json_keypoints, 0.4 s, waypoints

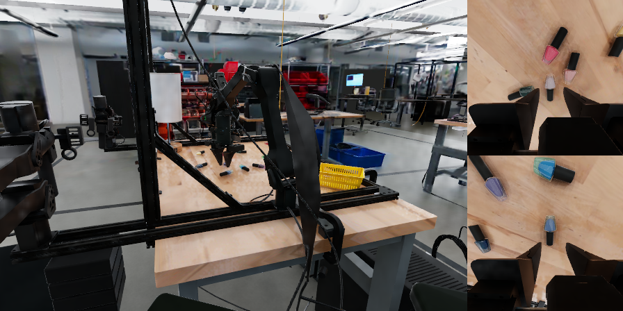R -97 -132 54, 1 -4 -100, 45 -89 4, 39. L 6 197 52, 0 2 -100, -77 63 2, 38. Camera -321 -1032 351, 27 92 -27, 96 -28 0
{"right": {"points": [-98.3, -127.5, 173.5, -110.2, -106.0, 52.4, -83.9, -158.3, 54.7]}, "left": {"points": [6.0, 194.1, 171.5, -16.4, 215.2, 52.0, 28.1, 178.7, 51.1]}}

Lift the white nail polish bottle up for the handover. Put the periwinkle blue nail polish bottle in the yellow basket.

{"right": {"points": [-101.2, -123.9, 138.5, -113.4, -100.6, 17.9, -87.5, -152.2, 19.2]}, "left": {"points": [7.0, 193.1, 132.1, -15.0, 213.5, 12.4, 28.9, 177.2, 11.7]}}
